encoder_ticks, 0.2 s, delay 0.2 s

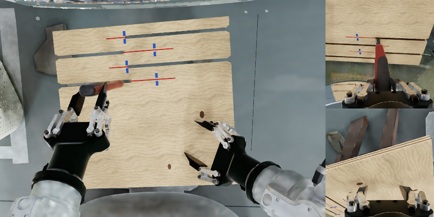R joints -150 -36 64 104 -118 -8 4, 371 -120 222, 23 63 -74, -94 33 -1, 65. L joints -29 -62 90 -116 50 24 68, 483 27 352, 64 -7 -76, -3 99 -11, 31. Camera 529 -159 954, -13 13 -98, -4 -99 -12
345,1633,2771,3231,701,1955,2090,65,1713,1339,3074,733,2616,2324,2817,31

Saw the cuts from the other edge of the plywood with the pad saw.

344,1633,2767,3228,701,1962,2088,64,1609,1401,2986,656,2524,2242,2875,0
